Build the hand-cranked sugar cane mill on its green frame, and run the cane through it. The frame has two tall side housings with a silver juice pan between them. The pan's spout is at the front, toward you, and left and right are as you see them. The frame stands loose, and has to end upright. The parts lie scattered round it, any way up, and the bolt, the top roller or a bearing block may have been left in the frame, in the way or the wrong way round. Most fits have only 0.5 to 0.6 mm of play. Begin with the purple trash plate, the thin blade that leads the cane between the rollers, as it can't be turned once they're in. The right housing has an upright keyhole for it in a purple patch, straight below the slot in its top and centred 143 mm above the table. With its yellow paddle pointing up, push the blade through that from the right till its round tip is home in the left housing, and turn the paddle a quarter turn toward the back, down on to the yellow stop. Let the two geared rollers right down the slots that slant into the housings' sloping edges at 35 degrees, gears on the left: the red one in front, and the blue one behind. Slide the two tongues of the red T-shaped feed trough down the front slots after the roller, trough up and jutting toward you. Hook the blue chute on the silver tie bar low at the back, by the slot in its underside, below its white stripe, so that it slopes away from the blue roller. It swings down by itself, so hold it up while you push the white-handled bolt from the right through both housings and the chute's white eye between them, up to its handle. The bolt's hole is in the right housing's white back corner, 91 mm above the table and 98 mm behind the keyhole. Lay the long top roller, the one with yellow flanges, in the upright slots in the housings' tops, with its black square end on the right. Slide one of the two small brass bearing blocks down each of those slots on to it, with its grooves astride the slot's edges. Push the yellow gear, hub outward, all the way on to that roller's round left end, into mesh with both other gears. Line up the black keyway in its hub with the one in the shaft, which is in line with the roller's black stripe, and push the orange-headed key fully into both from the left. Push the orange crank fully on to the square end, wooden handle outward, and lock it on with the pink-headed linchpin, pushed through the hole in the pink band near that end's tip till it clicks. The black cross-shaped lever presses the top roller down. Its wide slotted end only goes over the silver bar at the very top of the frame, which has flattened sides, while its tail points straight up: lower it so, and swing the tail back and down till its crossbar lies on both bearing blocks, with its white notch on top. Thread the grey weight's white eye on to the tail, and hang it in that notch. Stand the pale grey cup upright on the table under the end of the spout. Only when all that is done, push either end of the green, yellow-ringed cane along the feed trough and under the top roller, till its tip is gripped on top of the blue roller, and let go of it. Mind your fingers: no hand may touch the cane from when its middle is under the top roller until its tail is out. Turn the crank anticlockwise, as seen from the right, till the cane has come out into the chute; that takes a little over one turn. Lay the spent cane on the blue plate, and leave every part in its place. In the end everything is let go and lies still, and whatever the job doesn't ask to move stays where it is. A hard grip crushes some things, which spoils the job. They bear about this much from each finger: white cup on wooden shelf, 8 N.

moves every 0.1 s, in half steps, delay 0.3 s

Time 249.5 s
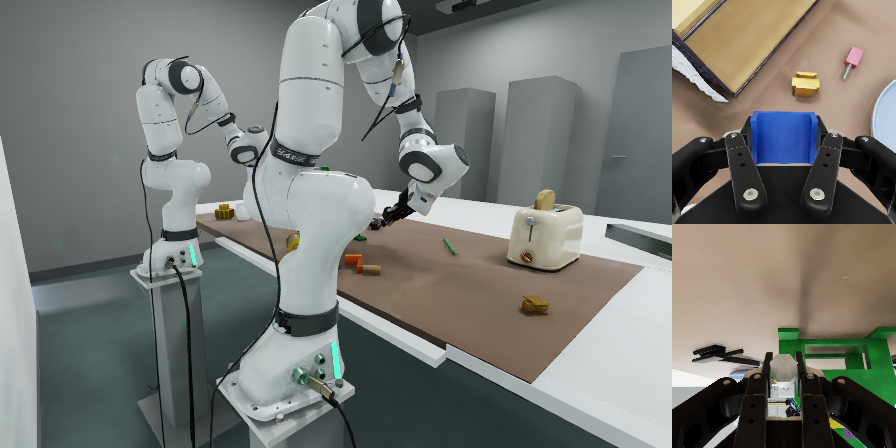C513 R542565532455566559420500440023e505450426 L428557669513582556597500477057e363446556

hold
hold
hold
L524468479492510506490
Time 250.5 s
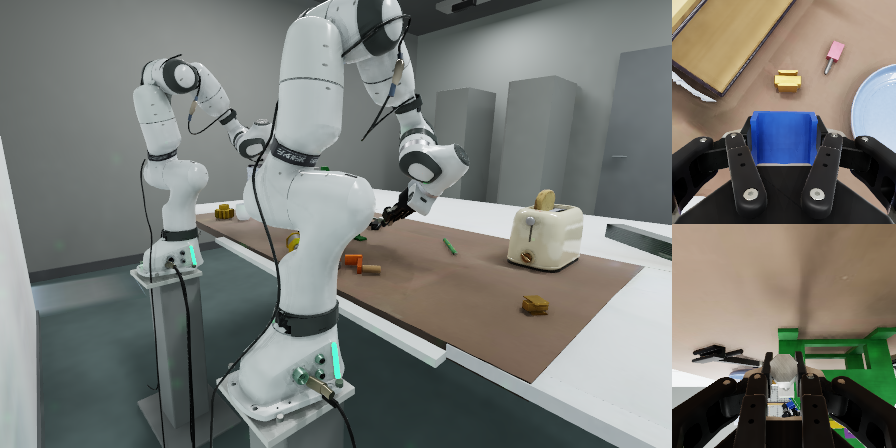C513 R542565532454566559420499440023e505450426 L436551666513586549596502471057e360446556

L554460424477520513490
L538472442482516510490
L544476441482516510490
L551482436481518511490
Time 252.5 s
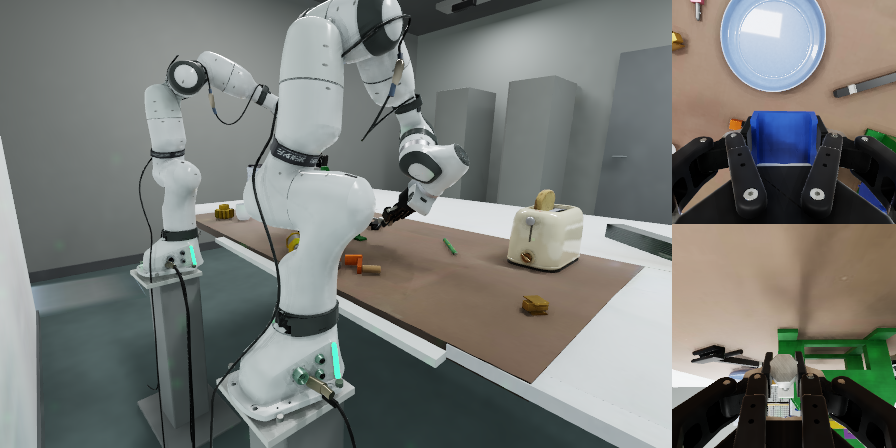C513 R542565532454567559420499439023e505450426 L477535626500599516581509442057e371447565

L567502420476516511490
L551502433480512509490
L556504430480512509490
L557506427480512509490
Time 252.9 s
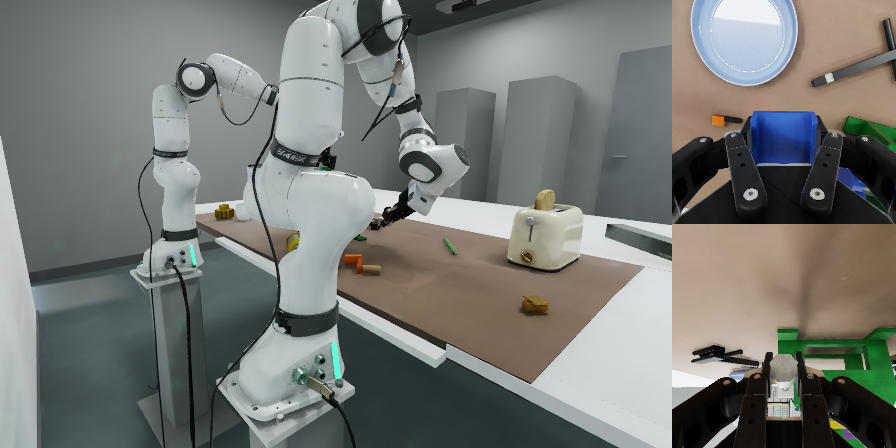C513 R542565532454567559421499439023e505450426 L485535619497599510577509437057e377449569

L564504417478512510490
L551502429481510508490
L555504428482508510490
L556506425481508511490
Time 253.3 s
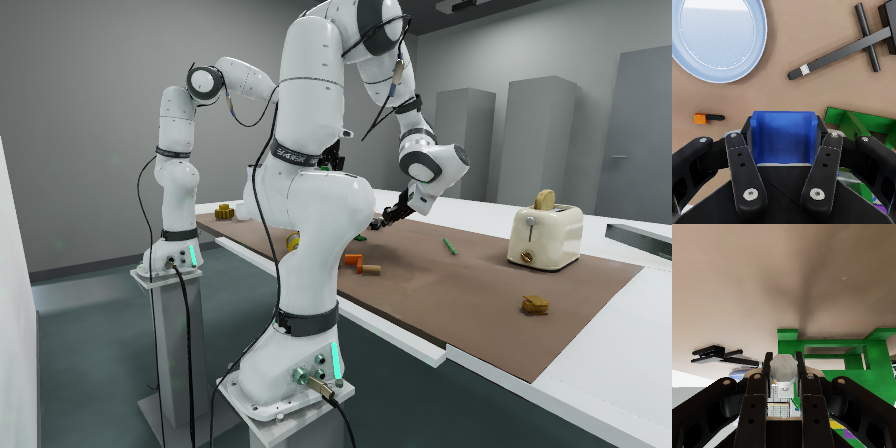C513 R542565532454567559421499439023e505450426 L494536612494600505573508432057e384452573

L563508418479510512490
L550506432484508511490
L555510431485508510490
L556512430485508510490
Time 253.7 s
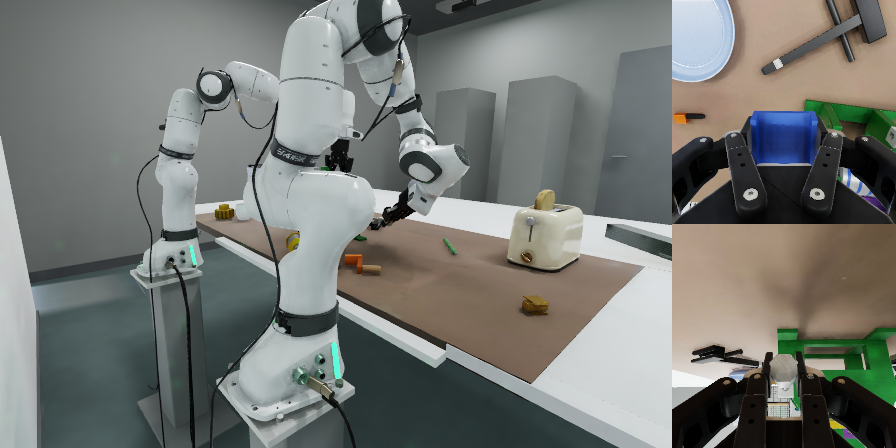C513 R542565532454566559421499439023e505450426 L502537604491600499570506428057e392455577

L563512423484510511490
L547508438488508511490
L547512441490508510490
L543514446492508510490
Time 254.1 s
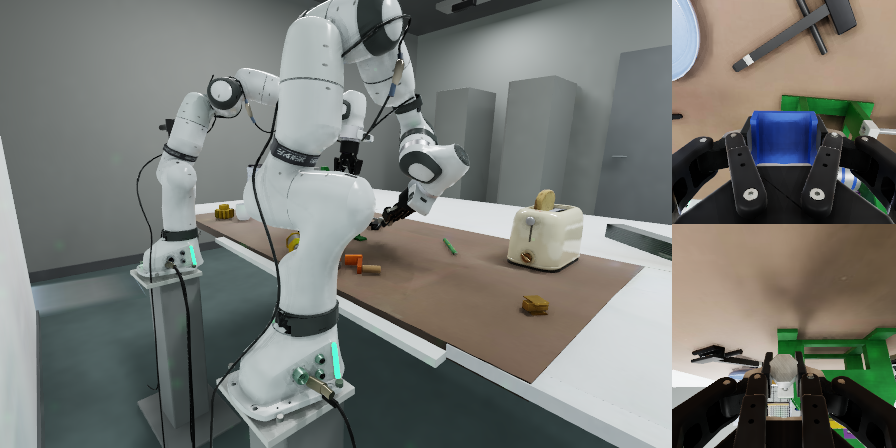C513 R542565532454566559421499439023e505450426 L509539596488599494567504426057e399460580

L540512448492508510490
L538510450494508509490
L531508457494508509490
L519510465496506508490
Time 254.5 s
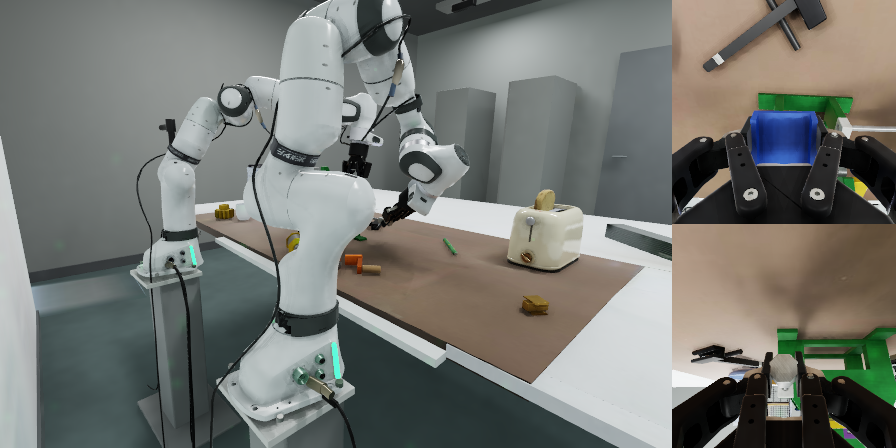C513 R542565532454566559421499439023e505450426 L517541588485598489565501424057e409468581

L510512472497506507490
L503512476499504506490
L499512477499504506490
L499510477501504504490
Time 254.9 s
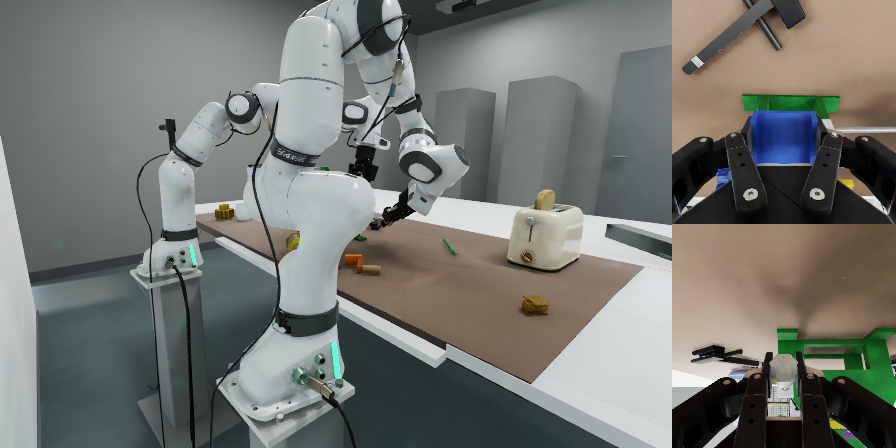C513 R542565532454566559421499439023e505450426 L522544583483598486563500422057e415474581

L499512474501504504490
L500512476501506504490
L501508477501504504490
L501504480
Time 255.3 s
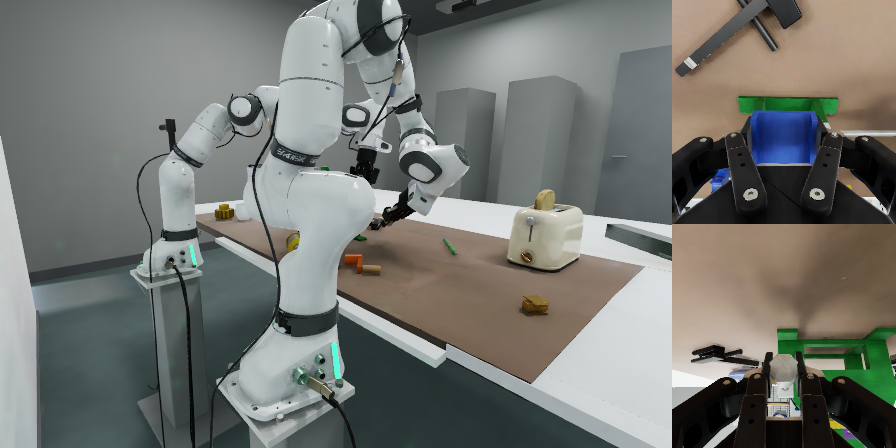C513 R542565532454566559421499439023e505450426 L523546583482597485563500422057e417476582

L500500483
L499496484
L498496482
L498496482
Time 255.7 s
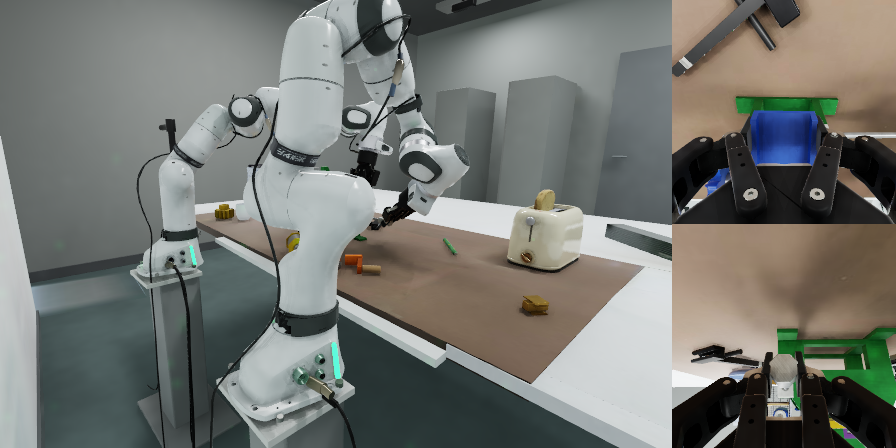C513 R542565532454566559421499439023e505450426 L523548582481597485563500422057e417477582

L496496483
L495498489
L497498495
hold
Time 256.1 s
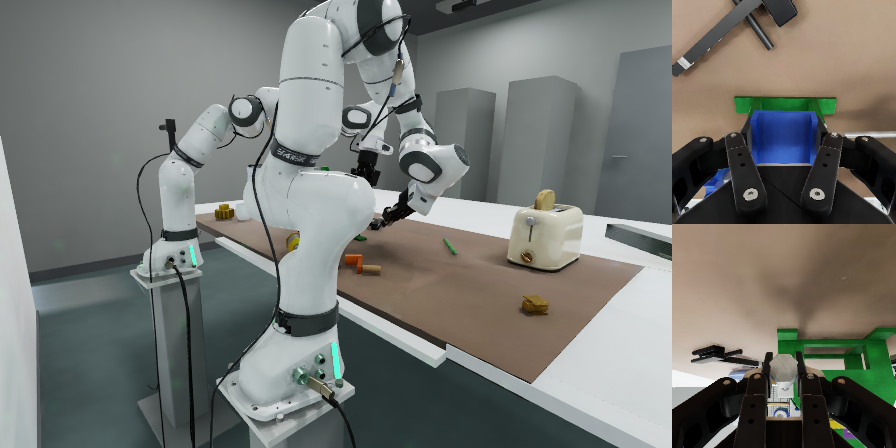C513 R542565532454566559421499439023e505450426 L524548581481597485562500422057e418477581

hold
hold
hold
hold
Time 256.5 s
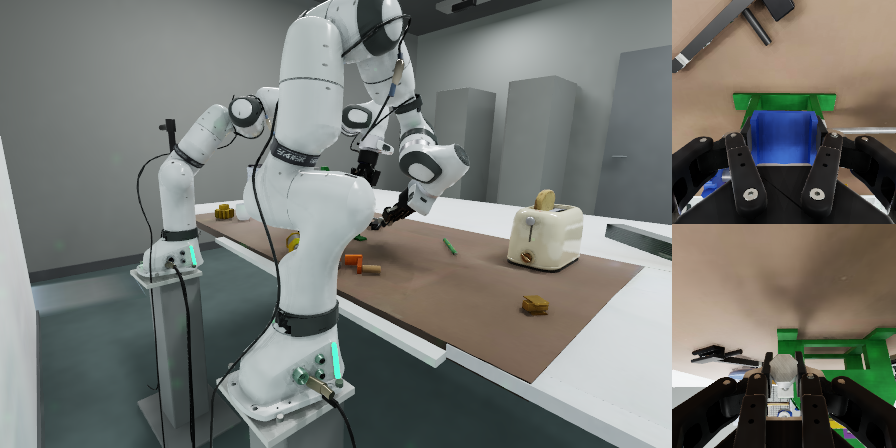C513 R542565532454566559421499439023e505450426 L523548579480597486562501421057e418477581

hold
L498508501
L498516501
L497522499501500497490
L497528499
L496530498
L493532500
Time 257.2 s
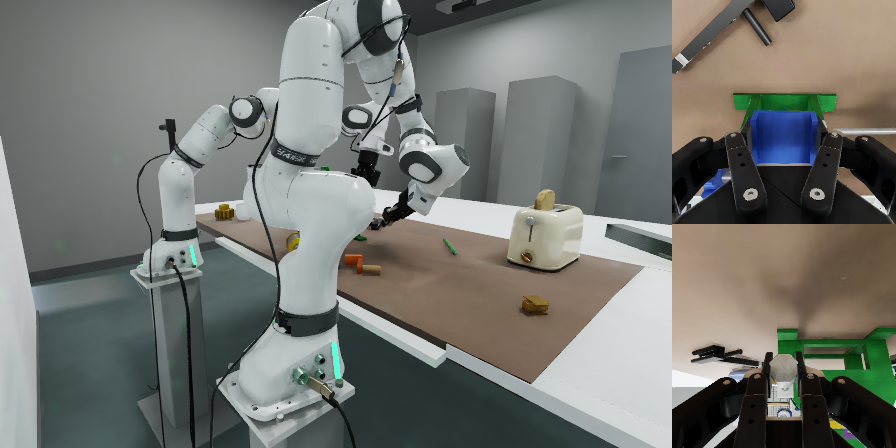C513 R542565532454566559421499439023e505450426 L523548579479597485562501421057e418478581

L491530501
L491530501
L490528500
L489528498
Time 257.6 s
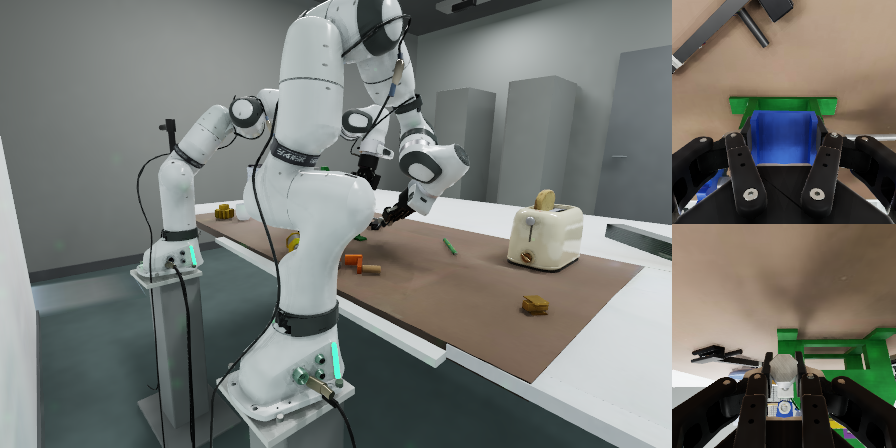C513 R542565532454566559421499439023e505450426 L523552579479597485561501421057e418478581

L489520498
L490518500
L492516498
L492516498
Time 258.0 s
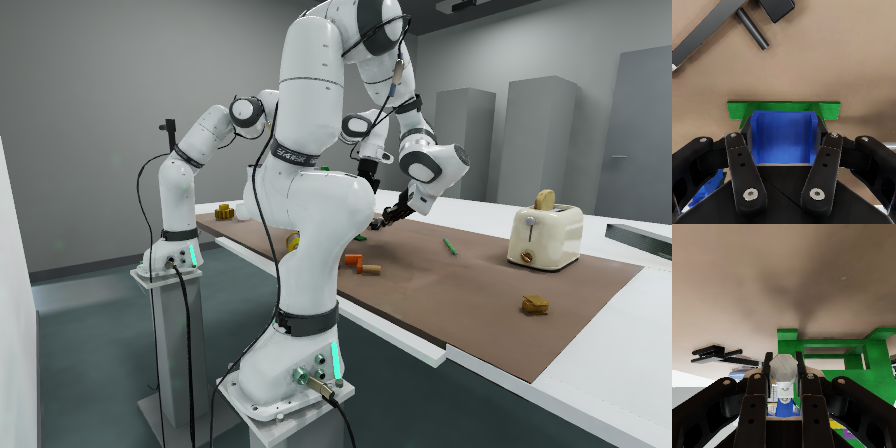C513 R542565532454566559421499439023e505450426 L523556579479597485561501421057e418478581

L490516500
L489518498
L490518500
L492514498
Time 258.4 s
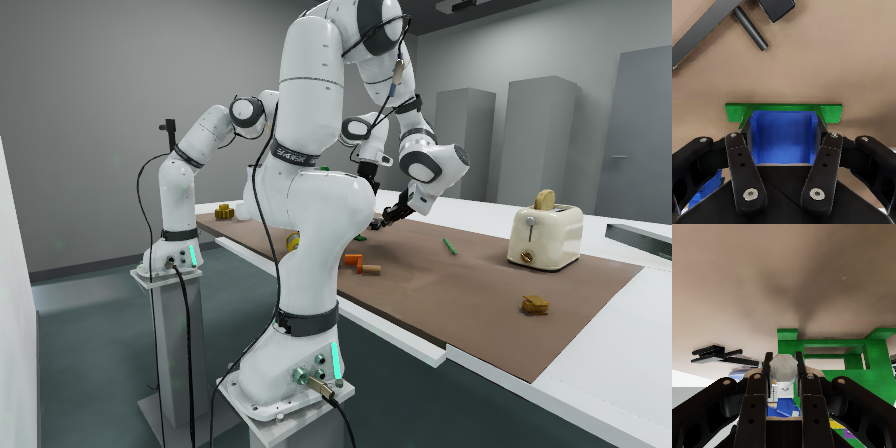C513 R542565532454566559421499439023e505450426 L523558579479597486561501421057e418478581

L492512498
L492510498
L492508498
L492506498
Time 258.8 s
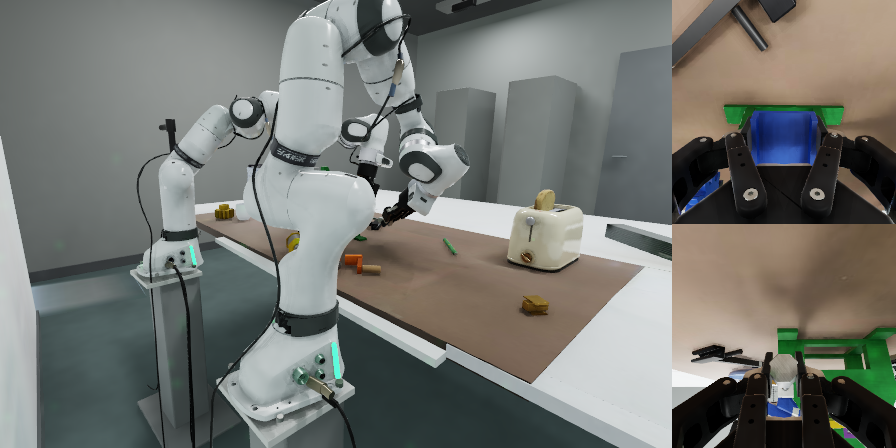C513 R542565532454566559421499439023e505450426 L522560578479597486562502421057e418478582

L493504500
L493504500
L492504498
L492504498
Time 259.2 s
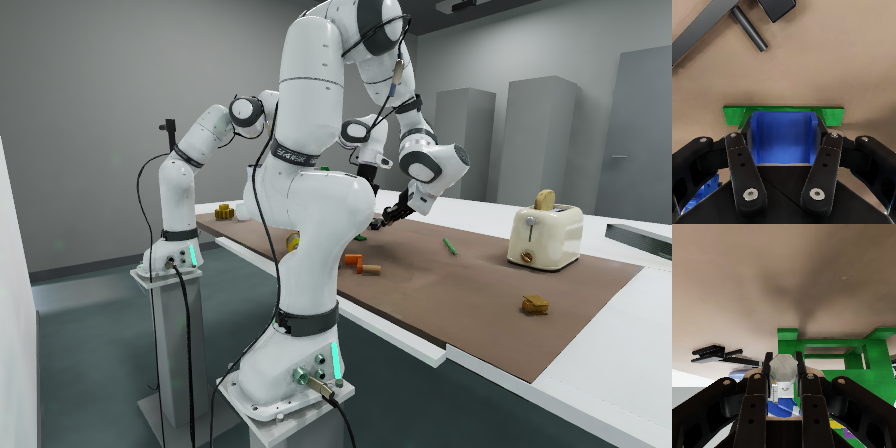C513 R542565532454566559421499439023e505450426 L522560578480597486562501421057e418477582

L492504498
L492502498
L492502498
L492502498
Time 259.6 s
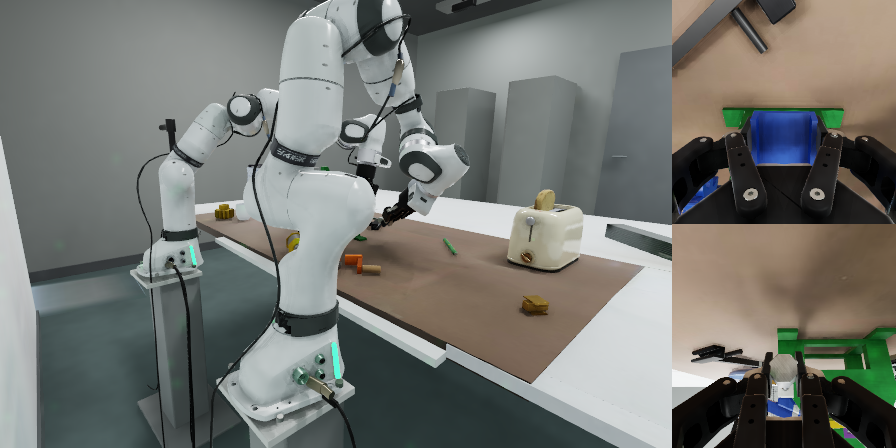C513 R542565532454566559421499439023e505450426 L522561578482597486562500421057e416475582

L492502498
L493502497
L493502497
L493502497
L493502497
L497496499504500495490
L498490501510500486490
L499484503519500478490
L499476503524500471490
L499480503520498476490
L498484501516498484490
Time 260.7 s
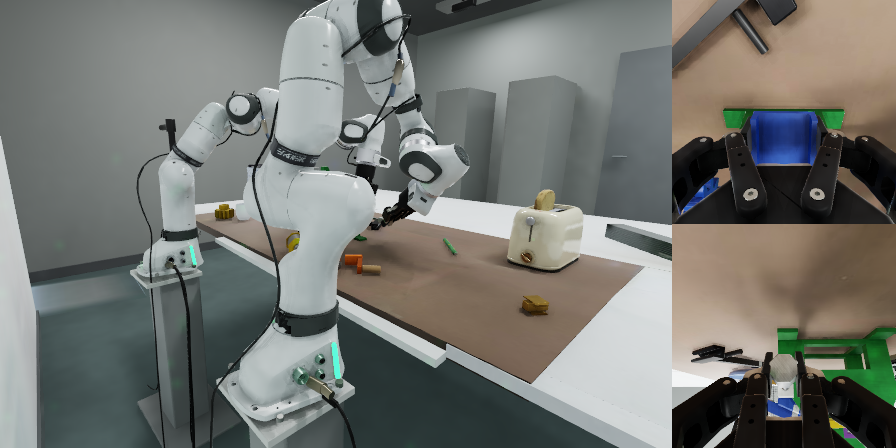C513 R542565532454566559421499439023e505450426 L522560579484598487562500421057e415474581

L498490501512498492490
L498496501508500497490
L498498501506500498490
L498498501506500498490
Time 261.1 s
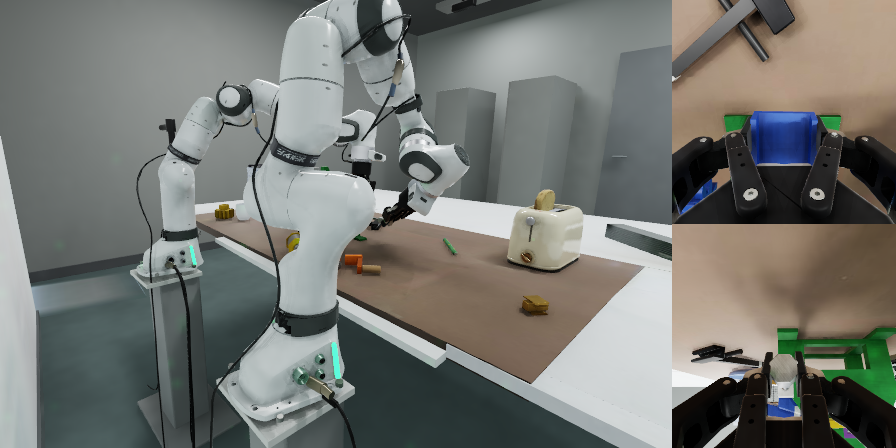C513 R542565532454566559421499439023e505450426 L522558579495600494562499422057e408467579

L500498500506500498490
R495502503 L502500503506500498490
R490502507 L505502504506500498490
R485502510 L505500504506500498490
R483502514499502498490 L505500504506500498490
R481502515 L505500504506500498490
R481502515 L505500504506500498490
R481500515 L505500504506500498490
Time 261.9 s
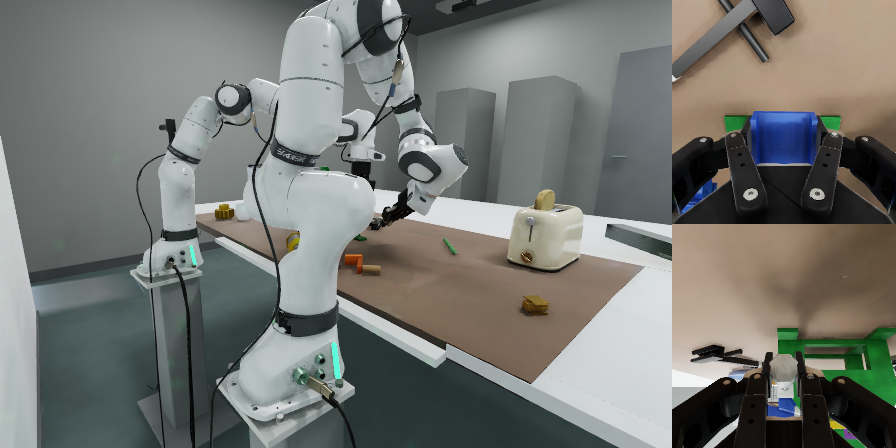C513 R541565532455567559421500439023e504450426 L522558579495600494562498422057e408466579

R480500516 L507500503
R478500520 L507500503
R477500523 L506500501
R479500519 L506500501
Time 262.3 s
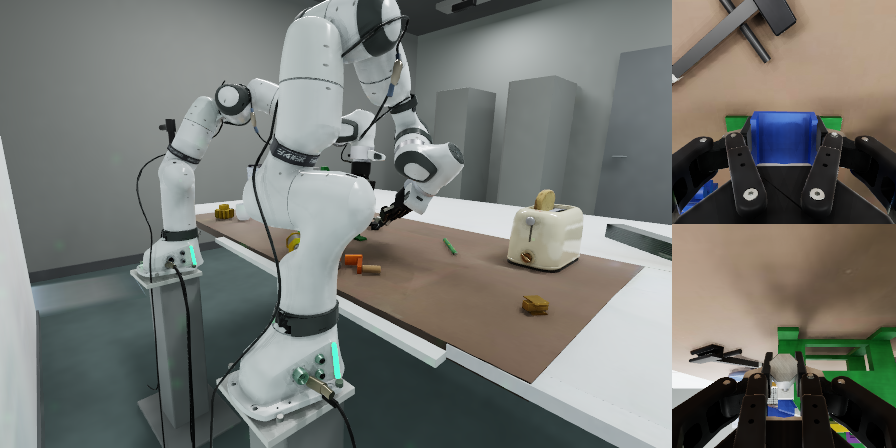C513 R540565534456568559420501439023e504450426 L522558579495600495562499422057e408466579

R479500519 L506500501
R477500523 L506500501
R474500525 L506500501
R472500529 L506500501
